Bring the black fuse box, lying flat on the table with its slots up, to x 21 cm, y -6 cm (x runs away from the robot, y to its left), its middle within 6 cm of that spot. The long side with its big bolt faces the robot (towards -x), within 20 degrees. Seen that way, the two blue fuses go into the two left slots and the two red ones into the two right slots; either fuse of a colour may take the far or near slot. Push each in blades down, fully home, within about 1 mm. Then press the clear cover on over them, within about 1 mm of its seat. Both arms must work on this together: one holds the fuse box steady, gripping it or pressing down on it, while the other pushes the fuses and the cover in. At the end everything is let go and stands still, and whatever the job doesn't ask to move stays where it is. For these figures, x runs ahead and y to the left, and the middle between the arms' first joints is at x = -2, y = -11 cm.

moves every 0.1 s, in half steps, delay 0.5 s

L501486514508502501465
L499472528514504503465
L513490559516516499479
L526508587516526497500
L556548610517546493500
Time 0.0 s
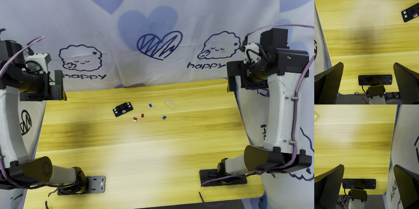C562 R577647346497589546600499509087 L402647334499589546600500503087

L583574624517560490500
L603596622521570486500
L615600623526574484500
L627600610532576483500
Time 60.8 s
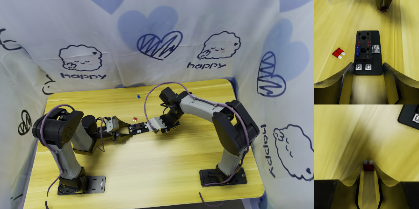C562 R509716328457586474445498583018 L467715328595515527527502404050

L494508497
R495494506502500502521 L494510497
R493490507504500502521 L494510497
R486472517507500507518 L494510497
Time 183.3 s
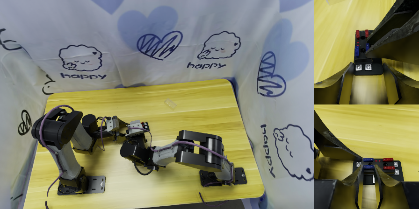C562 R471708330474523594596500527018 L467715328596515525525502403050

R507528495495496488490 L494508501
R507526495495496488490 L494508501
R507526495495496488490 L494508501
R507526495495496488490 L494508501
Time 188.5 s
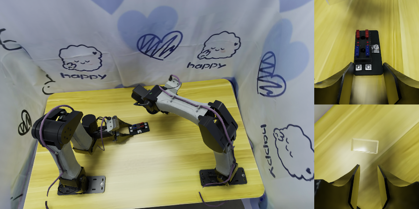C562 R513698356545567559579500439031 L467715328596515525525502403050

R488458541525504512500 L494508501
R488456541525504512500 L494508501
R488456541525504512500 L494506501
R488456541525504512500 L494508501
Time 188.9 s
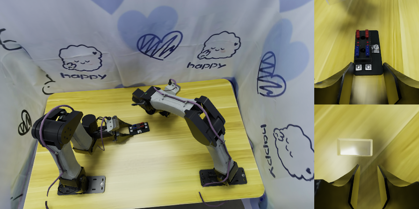C562 R516709355554567551575490434031 L467715328596515525525502403050

R488456541523504512500 L494508501
R486458539523502510500 L494508501
R485462531519500510500 L494508501
R488470519513500507500 L494508501
R493478509508500505500 L494508501
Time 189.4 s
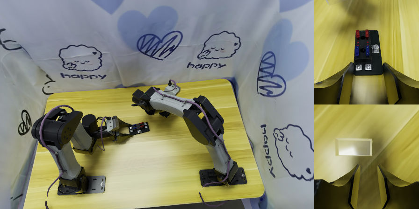C562 R516709355555567550574490433031 L467715328596515525525502403050

R496488504 L494508501
L494508501
R500502496 L494508501
R500502498 L494508501
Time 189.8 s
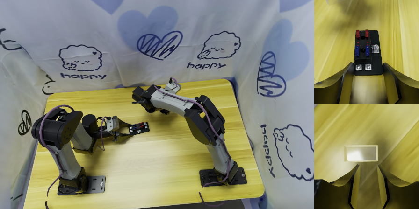C562 R515706359554565554573496432031 L467715328596515525525502403050

R500502496 L494508501
R500502496 L494508501
R500502498 L494508501
R500502498 L494508501
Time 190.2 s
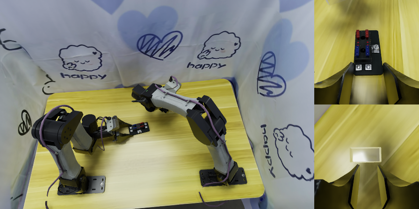C562 R514704361552564556573500432031 L467715328596515525525502403050

R500502498 L494508501
R500502498 L494508501
R500504498 L494508501
R500504496 L494508501
R500504496 L494508501
R500504496498500500540 L494508501
R500504496498500500540 L494508501
R500504496498500500540 L494508501
R500504496498500500517 L494506501
R500504496498500500510 L494508501
R500504496 L494508501
R502504498 L494508501
R502504498 L494508501
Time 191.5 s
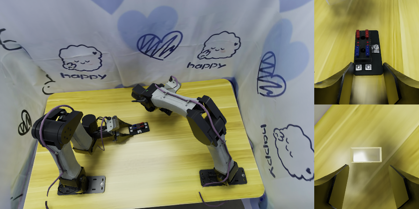C562 R514704361552564556573500432073 L467715328596515525525502403050

R509504509 L494508501
R516506522 L494508501
R525510536 L494508501
R528516547 L494506501
R519532538 L494508501
R508550523 L494508501
R499554510 L494508501
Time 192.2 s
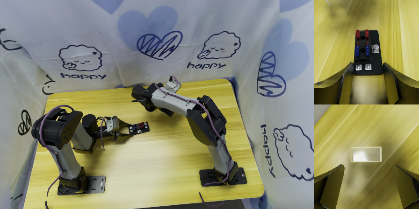C562 R514704361552564556573500432086 L467715328596515525525502403050

R497550506 L494508501
R497546508 L494508501
R500546504 L494506501
R502542504 L494508501
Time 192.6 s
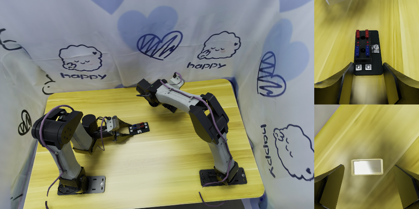C562 R518705366553564555572501430086 L467715328596515525525502403050

R502540502496498496500 L494508501
R504538500496498496500 L494508501
R504538500497498494500 L494508501
R504538500497498494500 L494506501
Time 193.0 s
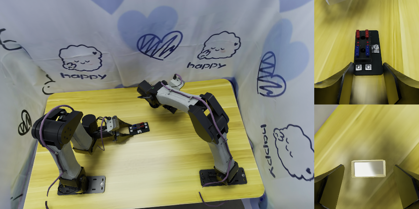C562 R518708367552564556572503431086 L467715328596515525525502403050

R504536500497498494500 L494508501
R504532500497498494500 L494508501
R504518500 L494508501
R502504502 L494508501
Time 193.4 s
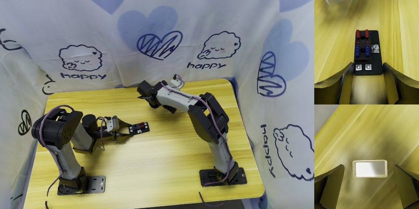C562 R518708367551564557572504431086 L467715328596515525525502403050

L494508501
R502496502 L494508501
R502496502 L494508501
R502496502 L494508501
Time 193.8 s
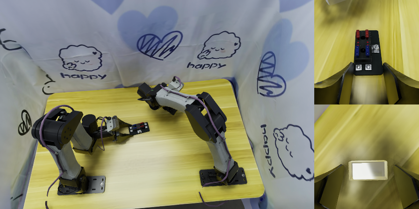C562 R518713367552564556573500431086 L467715328596515525525502403050

R502496502 L494506501
R502496500 L494508501
R502496500 L494508501
L494508501
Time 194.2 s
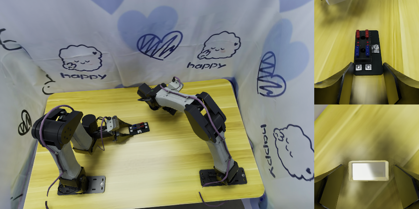C562 R518713367552564556573500432086 L467715328596515525525502403050

R502498500500500500460 L494508501
R502498500500500500460 L494508501
R500498500500500500460 L494508501
R500498500500500500460 L494508501
R500498500500500500460 L494508501
R500498500500500500460 L494508501
L494506501
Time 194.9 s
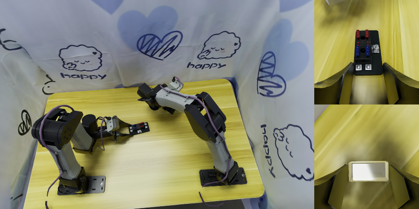C562 R518713367552564556573500432069 L467715328596515525525502403050

L494508501
L494508501
L494508501
R493474509504500504490 L494508501
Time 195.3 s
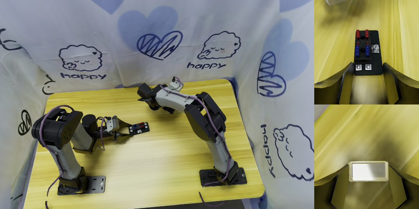C562 R518713367552564556573500432066 L467715328596515525525502403050

R484450517509500511490 L494508501
R480434520511500511490 L494508501
R480420520511500513490 L494508501
R483428509509496511490 L494508501
R486444495505492507490 L492508501
R458456474501474506490 L494508501
R426466457499456506490 L494508501
R380466431501430508490 L494508501
R337462415505410512490 L492508501
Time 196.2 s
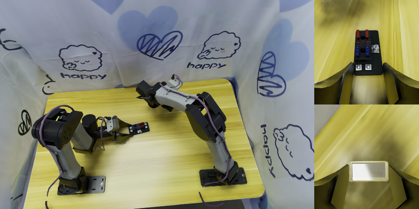C562 R516709369550564558573504432066 L467715328596515525525502403050

R318450401511398515490 L494508501
R315442397514394517490 L494508501
R334442401518400518490 L494508501
R354446404518406518490 L494508501
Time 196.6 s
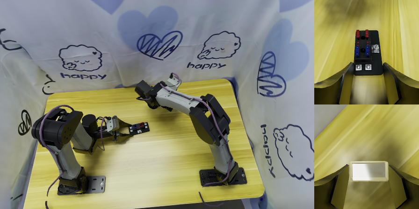C562 R513705366545563563580502441066 L467715328596515525525502403050

R390464428515428513490 L494508501
R416480448511446513490 L494508501
R438490474507466513490 L494506501
R455496486505480514490 L494506501
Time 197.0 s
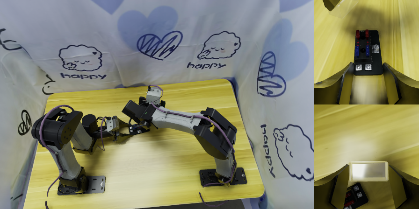C562 R491703348510563577599501486066 L467715328596515525525502403050

R459492490503486516490 L494508501
R463496489501488516490 L494508501
R465496487499490514490 L494508501
R467496487499490514490 L494508501
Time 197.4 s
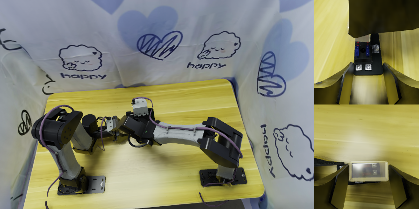C562 R480703337485559579598499520066 L467715328596515525525502403050

R467494487499490514490 L494508501
R467494487499490514490 L494508501
R467494487499492514490 L494508501
R467494487499492514490 L494508501
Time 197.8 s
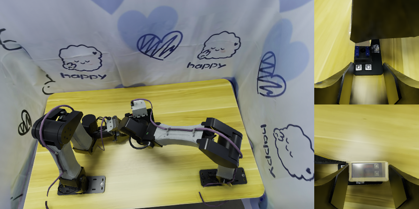C562 R478704337482558579597499523066 L467715328596515525525502403050

R473494487499492512490 L494508501
R481496492499494508490 L492508501
R490498497 L494508501
R494496499 L494508501
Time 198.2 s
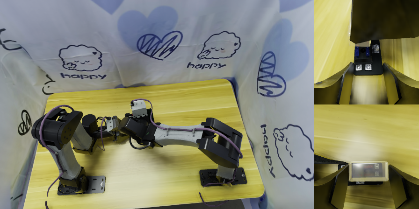C562 R478704337481558580597499524066 L467715328596515525525502403050

R498496500 L494508501
L494508501
L494508501
L494508501
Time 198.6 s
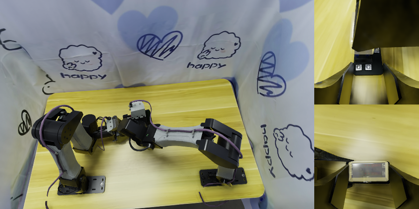C562 R475704335476557578596504527066 L467715328596515525525502403050

R504502498 L494508501
R506504497 L494508501
R506508497 L494508501
R504506498 L494508501
R500506502 L494508501
R500506502 L494508501
R500508502 L494508501
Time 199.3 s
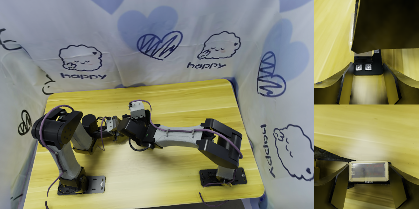C562 R474704335475557578596504527066 L467715328596515525525502403050

R502510502 L494508501
R500508502 L494508501
R502508500 L494506501
R502508500 L494508501
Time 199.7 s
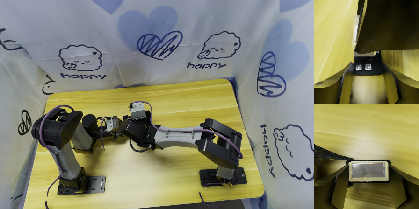C562 R475705334475557578596504528066 L467715328596515525525502403050

R502508500 L494508501
R502508500 L494508501
R502508500 L494508501
R502508500 L494508501
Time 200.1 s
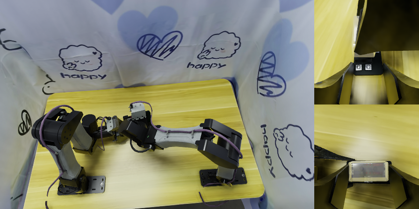C562 R475705335474557578596505528066 L467715328596515525525502403050

R502508500 L494508501
R502508502 L494508501
R502504502 L494508501
L494508501
L494508501
L494508501
R502502502500504500490 L494508501
R504504500 L494508501
